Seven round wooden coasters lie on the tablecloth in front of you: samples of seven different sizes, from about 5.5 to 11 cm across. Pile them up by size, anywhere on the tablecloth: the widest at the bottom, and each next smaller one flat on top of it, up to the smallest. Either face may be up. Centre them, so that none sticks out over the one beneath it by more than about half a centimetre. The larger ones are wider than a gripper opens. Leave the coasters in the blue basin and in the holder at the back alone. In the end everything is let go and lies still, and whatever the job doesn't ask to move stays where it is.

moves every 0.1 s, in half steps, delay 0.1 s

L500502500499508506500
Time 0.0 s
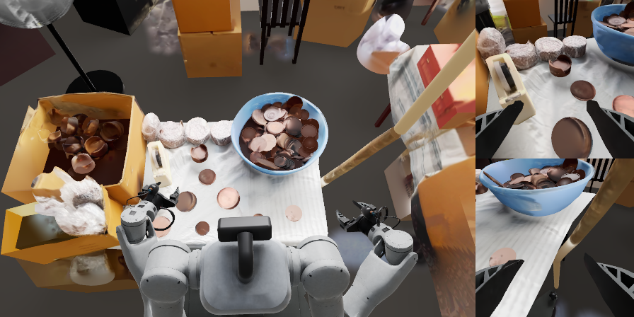C563 R602780341467560573591501541082e572759237 L427776362521559578597500474083e440764241

L502502500498518510500
L500506500497526516500
L498508500496530520500
L500510500496534522500
L500512500496534522500
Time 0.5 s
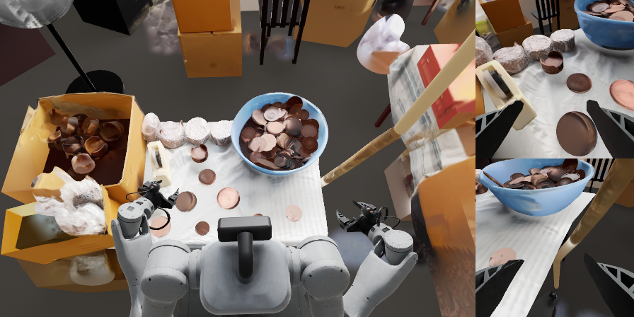C563 R602780341467560573591501541082e572759237 L428777362529563572589510455083e430761242

L498512500496532522500
L500512500498532520500
L500516502498534520500
L500520502496534522500
L499522504496532522500
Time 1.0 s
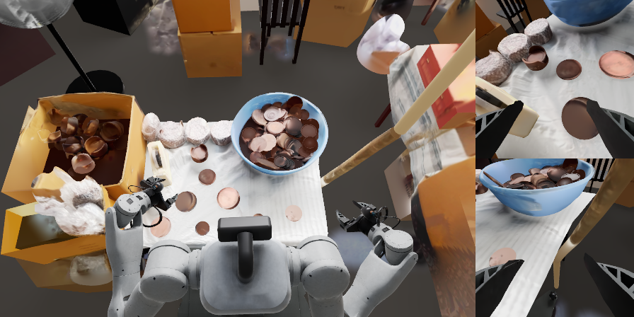C563 R602780341467560573591501541082e572759237 L429781362537571560568523431083e415755246

L501522504496532520500
L501524504496532520500
L501526504496534522500e447460532
L503528505496534522500e446456534
L501528504498532522500
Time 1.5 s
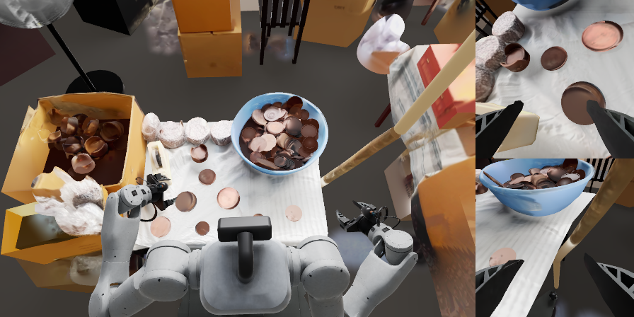C563 R602780341467560573591501541082e572759237 L430787362540579546540531413083e403747254

L501526506498532520500
L501526506498532520500
L501524506496532522500e464460546
L501524504496534522500e466458548
L498522508498534520500
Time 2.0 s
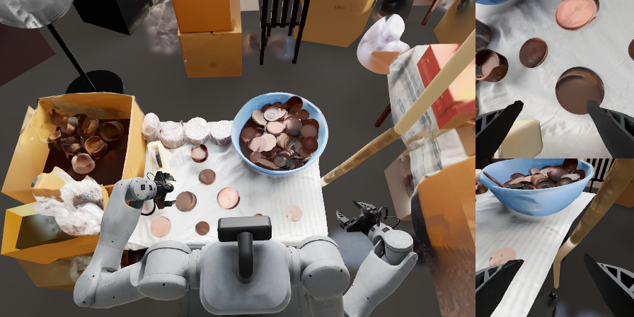C563 R602780341467560573591501541082e572759237 L431794363536587532507532406083e394740264

L498524508498532520500
L500522508498532520500
L502520511498532520500
L502518511498532520500e495488546
L504518511498534520500e497488546
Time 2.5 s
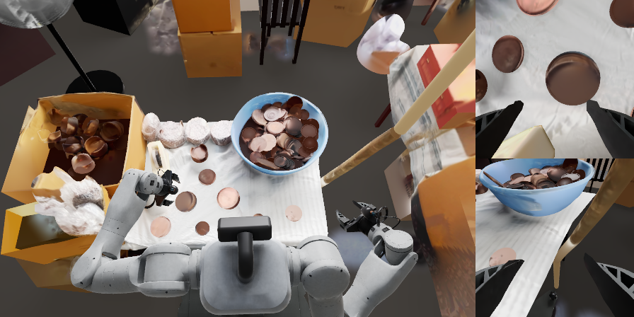C563 R602780341467560573591501541082e572759237 L431801363528594520473528408083e392736274

L500516510500534520500
L502516511500532520500
L507518507498532518500
L509516508496532518500e506496540
L506514509498532518500e504490542
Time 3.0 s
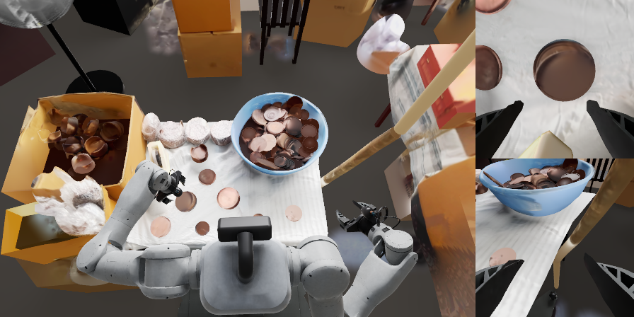C563 R602780341467560573591501541082e572759237 L432807364515598511442518421083e393737284

L500510510498534520500
L500510508498532520500
L509510508499528516500
L507506505500518510500e499484526
L505506505498516510500e495478525
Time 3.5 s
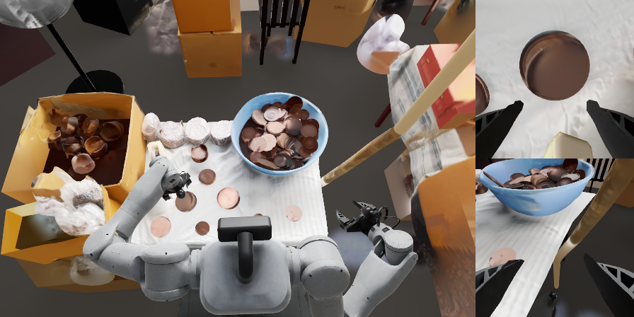C563 R602780341467560573591501541082e572759237 L433810365502600507421505439083e395737292

L495504505500518512500
L499502506500512508500
L504504503
L505506505e495484513
L502506502e494482511
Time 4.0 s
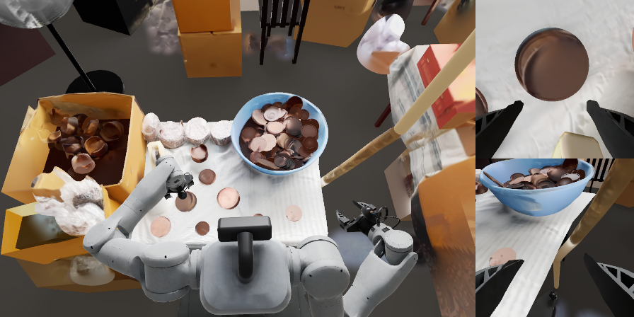C563 R602780341467560573591501541082e572759237 L433812366497600506415500447083e395735295

L495498503
L497498504
hold
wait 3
L500504498
L500508498
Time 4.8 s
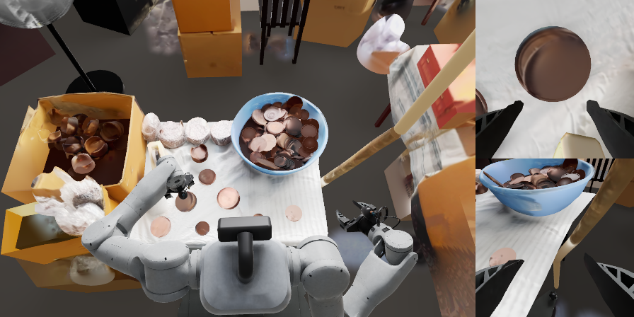C563 R602780341467560573591501541082e572759237 L433812366496600506415500447083e395733297

L499510496
L499510496e495486503
L499510496e495484507
L494506501
L496508501
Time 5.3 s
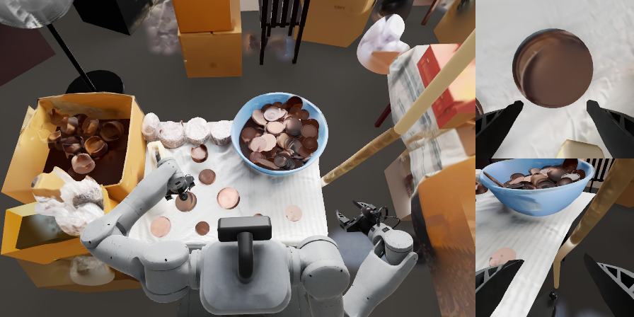C563 R602780341467560573591501541082e572759237 L433814366496600506415500447083e394731297

L498510500
L500510500
L502512498
L502512498e498490508
L500512498e498488508
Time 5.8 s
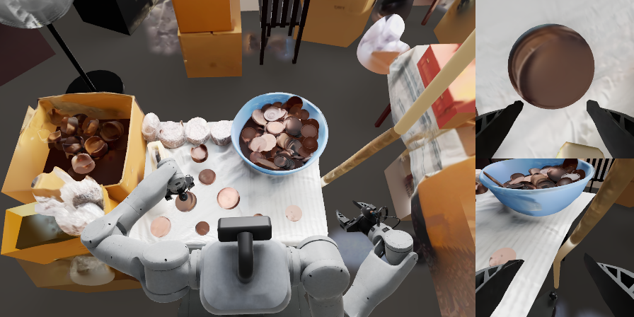C563 R602780341467560573591501541082e572759237 L433817366496600506415500447083e394731297

L495504503
L497502504
L500504500
L500504500
L500504500
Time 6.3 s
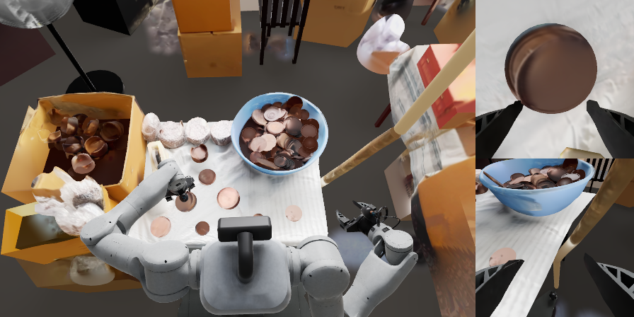C563 R602780341467560573591501541082e572759237 L433818366496600506415500447083e394730298

L500506500
L502506500
L502506498e499490506
L500500500
L500500500
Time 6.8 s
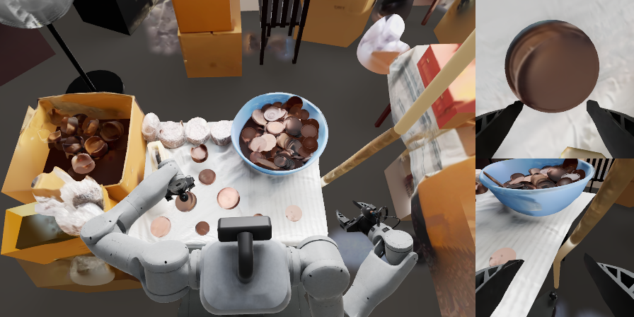C563 R602780341467560573591501541082e572759237 L433818366496600506415500447083e394730299

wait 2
L501502496
L501500494
L504500489
L507500483
L508500481
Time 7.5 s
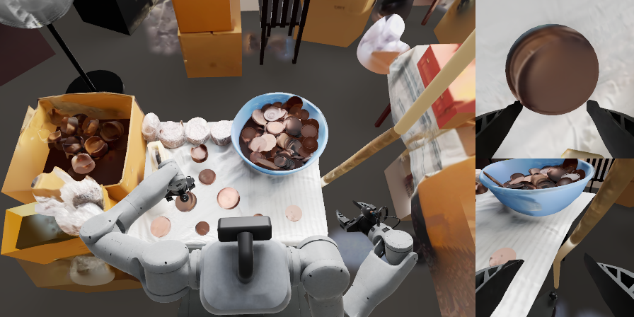C563 R602780341467560573591501541082e572759237 L433818365496600506415500447083e394729299

L507500483
L504500489
L504500491
L504500491
L502500492e495488503
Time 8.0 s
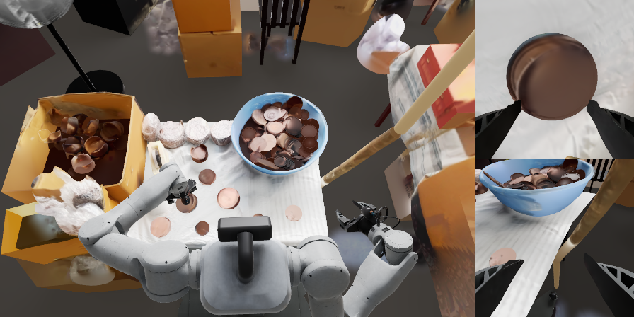C563 R602780341467560573591501541082e572759237 L435818362497600506415500447083e393728298

L502500492500500500477e495486503
L502500490500500500477
L504500491500500500486
L504500493
L503500495
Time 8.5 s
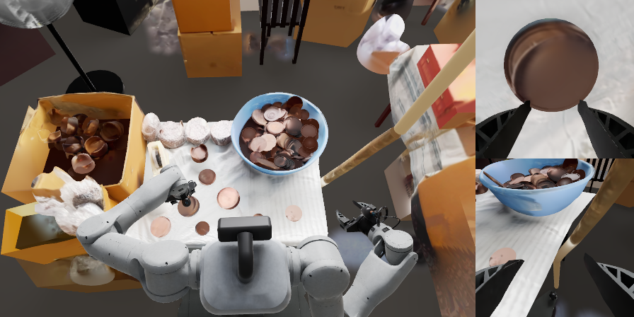C563 R602780341467560573591501541082e572759237 L436818361496600506415500447061e392727298

L503500496
hold
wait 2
L500494498
L498486502
L494488499500490500521
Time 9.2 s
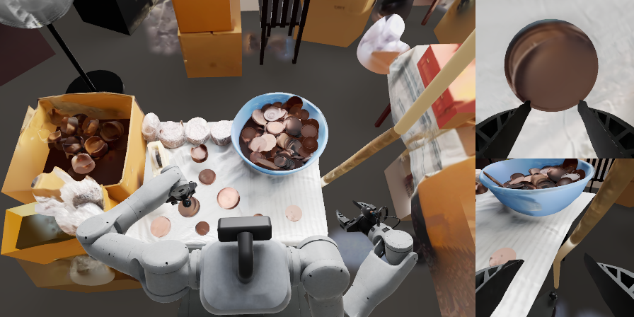C563 R602780341467560573591501541082e572759237 L436818360496600506415500447061e392727298

L495492497502478500521
L495498493500474500513
L498502489498474500500
L497504493500484500500
L499506496
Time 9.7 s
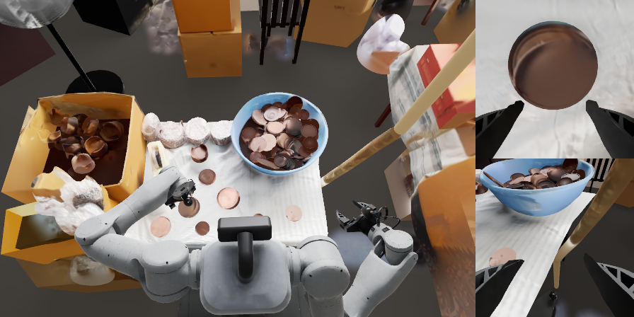C563 R602780341467560573591501541082e572759237 L435817359495600505427500432081e392726297

L504506493
L508506489
L513504488e499492504
L511502488e499490506
L508500491
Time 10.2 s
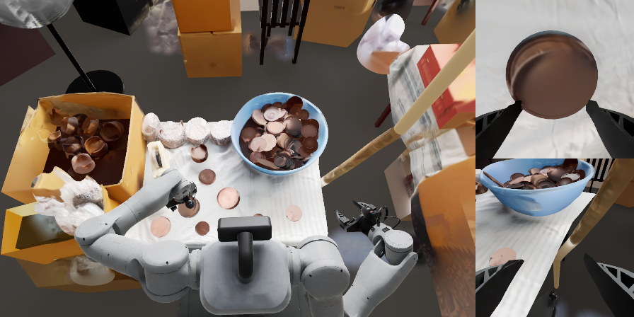C563 R602780341467560573591501541082e572759237 L437818356495600506428500431082e392726297

L507500493
L507500493
L507500493
L505500493500502500478
L506500491500500500478
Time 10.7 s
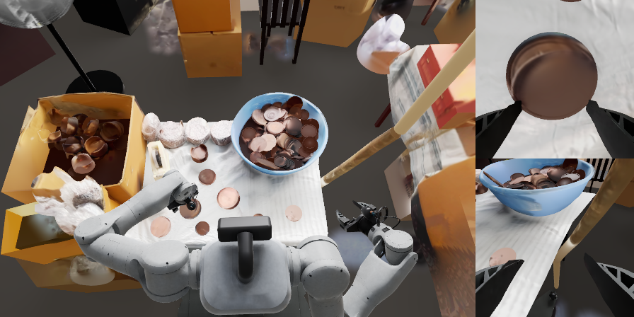C563 R602780341467560573591501541082e572759237 L438818355495600506427500431078e391726297

L505500493500500500486
L503500495
L503500496
hold
Le499492506
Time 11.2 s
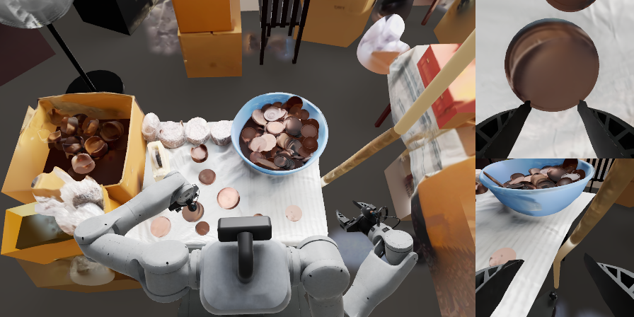C563 R602780341467560573591501541082e572759237 L440818354495600506427501431061e391726296

Le499492506
hold
hold
hold
R492504500500486492460 L498494500
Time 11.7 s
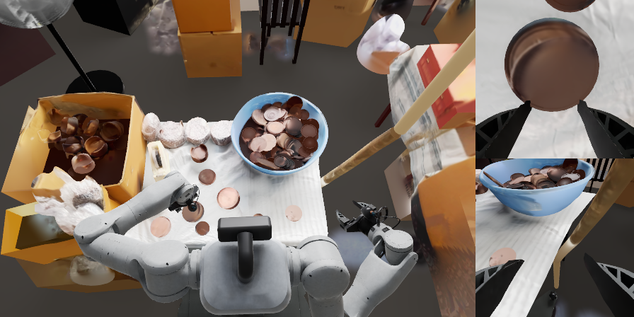C563 R602780341467560573591501541082e573758237 L440818354495600506427500432061e391725297

R482508498497472483460 L496486501
R476514497495470483460e553462478 L494482501498494498500
R474516499495472485460e555454472 L492482500497486495500
R479516494494478489464 L492488500499488496500
R478512498498482491481 L492494500499488496500
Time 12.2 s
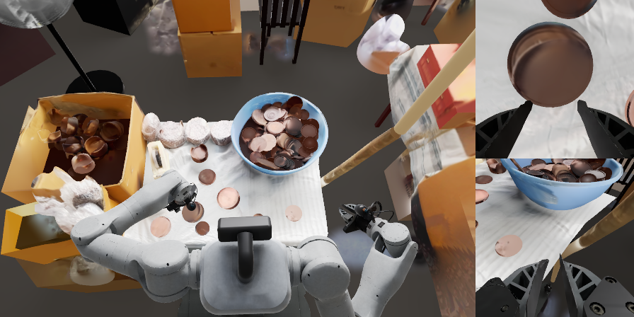C563 R597782341460566563579490560011e581752234 L439816353497600503431500428061e390723296

R474514499498484489500e530464482 L493496496497484495500
R470514498498482489500e537456479 L493498496497482493500
R473516493496482491500 L492498498497484495500
R474514497498486491500 L490500498497486495495
R474514499500486492500e524474493 L494500499499488496495
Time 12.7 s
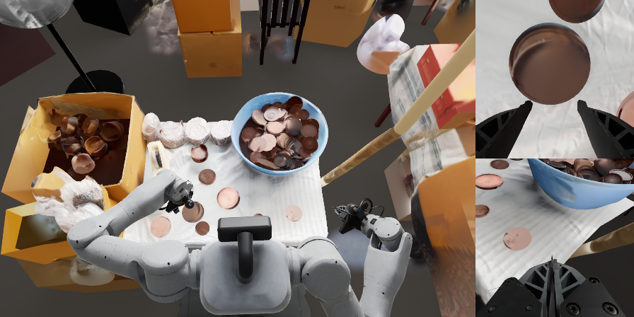C563 R592785341457571556569485571000e588746232 L438815351502600500441501420060e389722294

R470512498500486492500e528468493 L492500498499486496500
R470516496496484491500 L495500497497486495500
R472514498497486493500 L492500498497488495500
R474512499499486494500 L494500499499488496500
R472512498500486492500 L494500499499486496500
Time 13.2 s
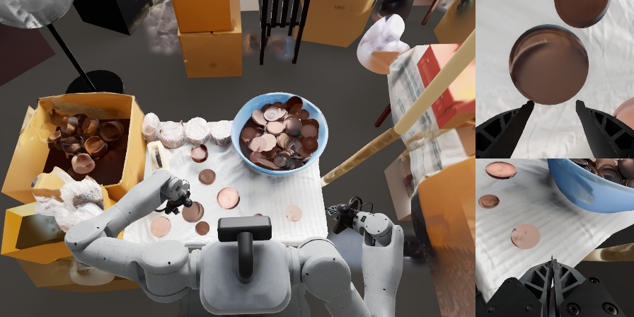C563 R585788341456574550559481579000e593741231 L437815350507600498450502414056e388721292

R471512500498486491500e524482505 L494500499497486495500
R469512500498486491500e525480507 L494500499497486495500
R472512496498486491500 L494498501499488496500
R472512496499486494500 L494498499498488498495
R472510498499486494500 L494500499498486498495
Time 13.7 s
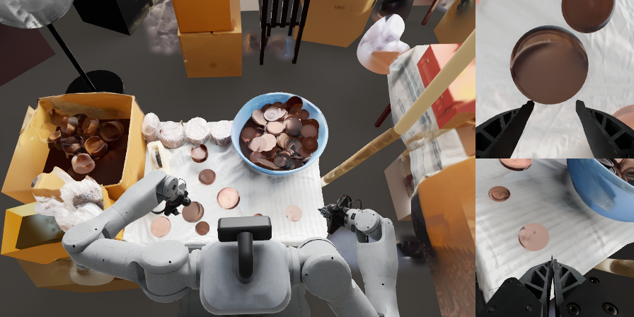C563 R578791341456578544547479586000e597738233 L436815349511599497460502408055e387720291

R471510500498486491500 L496500499497486495500
R471510500500486492500 L494500501497486495500
R471510500500486492500 L495500503499488496500
R471510500500486492500 L496500501499490496500
R471508502500486492500 L494500499498490498500
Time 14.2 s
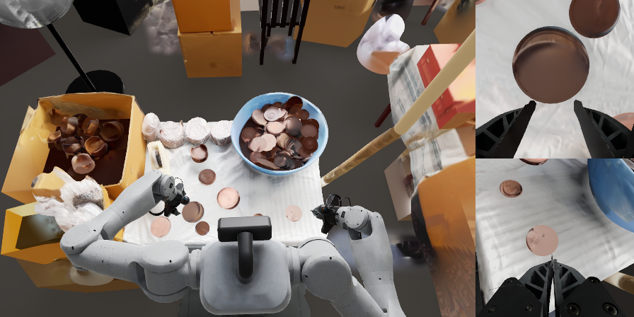C563 R571794341457582538535477591000e601737236 L436815349516599496470501405052e387720289

R471510500499486494500 L494500499498490498500
R469508500499486494500 L496500499498492498500
R471508500500488492500 L496500501498492498500
R471508500500486492500 L495500503500494498500
R469508500498486491500 L495500503
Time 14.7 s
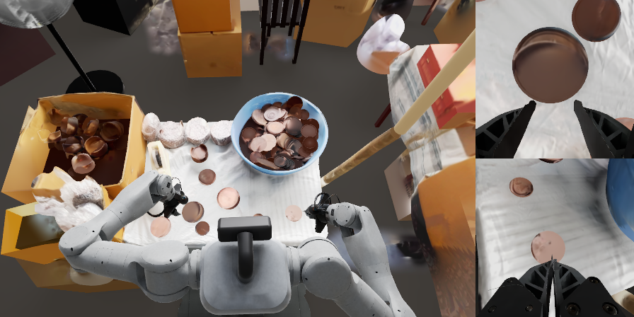C563 R564796340458585531521476595000e606735242 L435815348519598495477500403052e387719288

R471508502500486492500
R469508502499486494500
R471508500499486494500
R471506500500486492500
R471506500500486492500
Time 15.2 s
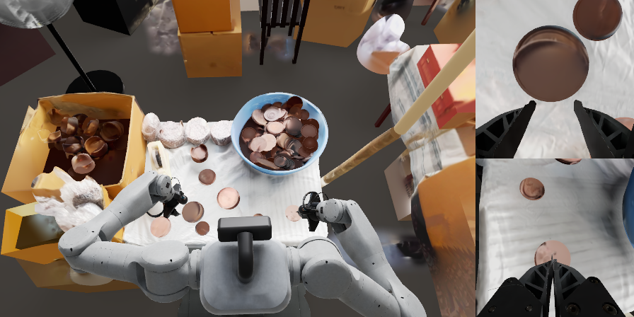C563 R558798341461588526509476597000e611734249 L435815348519598496477500403052e386719288

R469506500500486492500
R471508500500486492500
R471506500499486494500
R471506502500486492500
R471506502500486492500
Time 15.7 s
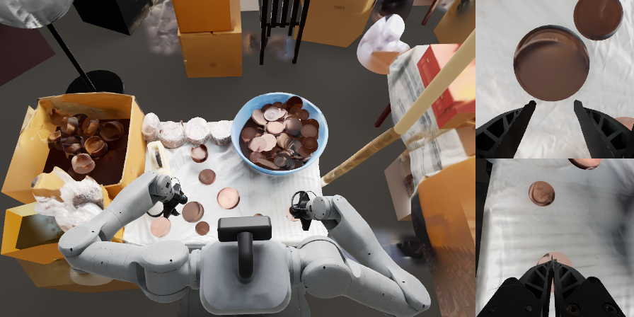C563 R551800340465591520496477597000e615733259 L435815348519598496477500403052e386719288

R469506500500484492500
R471506500500486492500
R473506501499486494500
R471504500499486494500
R471506502500486492500
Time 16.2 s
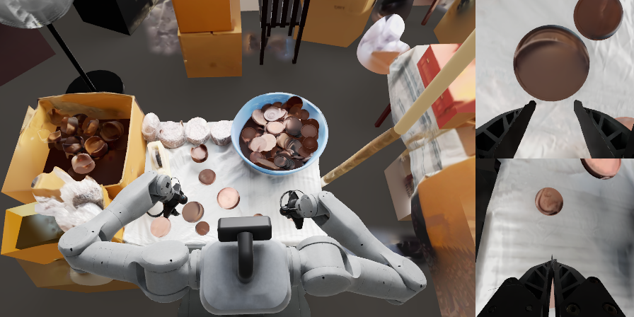C563 R544802340469594515482478596000e616735270 L435815348519598496477500403052e386719288

R469506502500486492500
R469506502499486494500
R471504502499488494500
R473504503498488491500e490510549
R471504502498486491500e491504553
